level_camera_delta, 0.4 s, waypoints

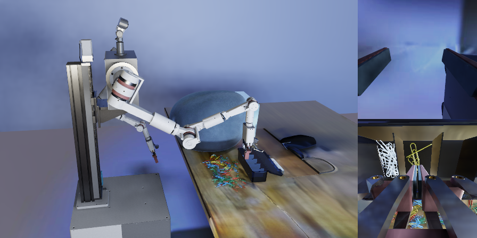R 356 836 1676, -1 100 0, 10 0 -99, 2. L -170 1209 2398, 30 95 6, 18 0 -98, 78. Base. Camera 873, 0 34 94, 100 0 0

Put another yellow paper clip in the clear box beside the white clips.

R499465502501500500513 L500500500 B500500500
